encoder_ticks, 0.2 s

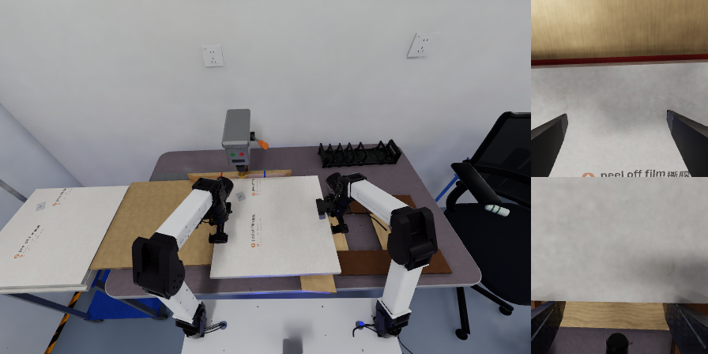R joints 16 108 85 -66 -6 -75, 337 -185 69, -4 11 -99, 100 3 -4, 84. L joints -15 93 79 -75 -1 -106, 282 228 123, -1 1 -100, 100 2 -1, 87. Camera -119 55 863, 67 2 -75, 0 -100 -3
2227,3279,3017,1297,1980,1191,84,1880,3102,2946,1191,2036,843,87

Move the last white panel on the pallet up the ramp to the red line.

2243,3272,3022,1313,1920,1197,84,1873,3103,2946,1185,2043,828,88
